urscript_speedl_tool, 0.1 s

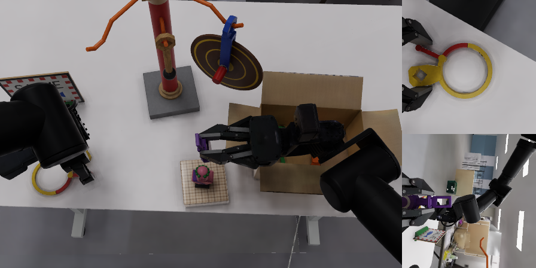R 11 640 261, -100 -2 -8, -8 -14 99, 24. L -275 857 301, 0 100 0, -48 0 88, 73. Camera 861, 0 91 40, 100 0 0

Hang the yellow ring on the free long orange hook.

speedl(in_tool([0.000, 0.000, 0.000, 0.00, 0.00, 0.00]), a=5) # right
rq_move(255) # right
speedl(in_tool([-0.003, 0.031, -0.024, 0.00, 0.00, 0.00]), a=5) # left
rq_move(119) # left
